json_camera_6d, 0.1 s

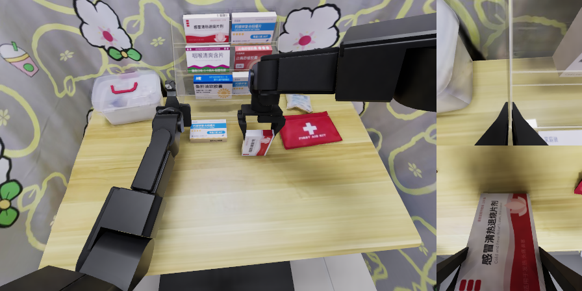R 117 -25 569, 2 84 54, 100 -1 -2, 75. L -136 -124 670, -2 -42 91, 100 -2 1, 3. Base. Camera 577, -1 -51 -86
{"right": {"position": [0.117, -0.025, 0.569], "rotation": [0.009, -0.536, 0.844, 1.000, -0.012, -0.019], "gripper": 0.075}, "left": {"position": [-0.136, -0.124, 0.670], "rotation": [-0.012, -0.908, -0.418, 1.000, -0.017, 0.009], "gripper": 0.003}, "base": [0.000, 0.000, 0.000]}

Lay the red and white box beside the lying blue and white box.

{"right": {"position": [0.120, -0.030, 0.563], "rotation": [0.020, -0.637, 0.771, 1.000, -0.006, -0.030], "gripper": 0.071}, "left": {"position": [-0.136, -0.124, 0.670], "rotation": [-0.012, -0.908, -0.418, 1.000, -0.017, 0.009], "gripper": 0.000}, "base": [0.000, 0.000, 0.000]}
